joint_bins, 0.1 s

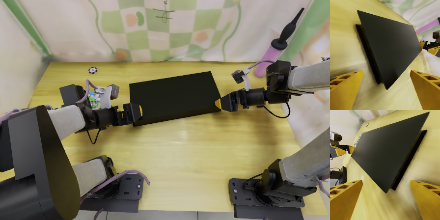R joints -10 100 44 -26 -55 -36, 298 -139 55, 22 80 -56, 59 -56 -57, 94. L joints 25 71 19 -16 51 13, 233 196 59, 54 -61 -58, -19 -76 62, 93. Camera -57 53 576, 51 3 -86, 4 -100 -1

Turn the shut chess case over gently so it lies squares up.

133 127 127 128 128 129 255 121 128 128 128 128 130 255
